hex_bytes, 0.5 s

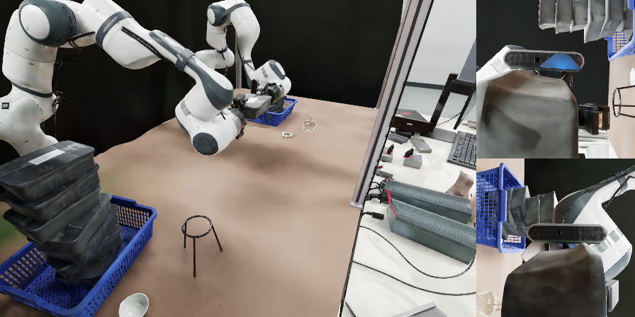R 27 335 912, 32 8 94, 3 -100 8, 88. L 72 332 994, -48 0 -88, -1 100 0, 48. Camera 630, 0 51 86, 100 0 0

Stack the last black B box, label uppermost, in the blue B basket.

7FC7DD5E380080080000A85677F5F77DA816800E89
